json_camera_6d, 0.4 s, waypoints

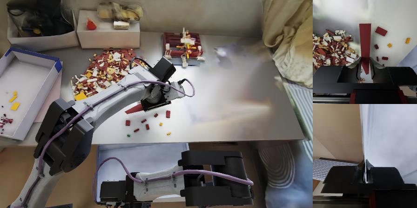R -41 358 718, -9 58 81, -6 -81 58, 3. L -29 2 767, 16 23 96, 27 92 -27, 27. Camera 726, 12 -47 -88
{"right": {"position": [-0.041, 0.358, 0.718], "rotation": [-0.994, -0.002, -0.113, -0.064, -0.812, 0.579], "gripper": 0.003}, "left": {"position": [-0.029, 0.002, 0.767], "rotation": [0.948, -0.306, -0.085, 0.274, 0.923, -0.271], "gripper": 0.027}}

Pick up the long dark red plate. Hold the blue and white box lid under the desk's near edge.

{"right": {"position": [-0.035, 0.351, 0.717], "rotation": [-0.992, 0.009, -0.128, -0.081, -0.816, 0.573], "gripper": 0.000}, "left": {"position": [-0.012, 0.001, 0.779], "rotation": [0.949, -0.307, -0.074, 0.283, 0.931, -0.230], "gripper": 0.000}}
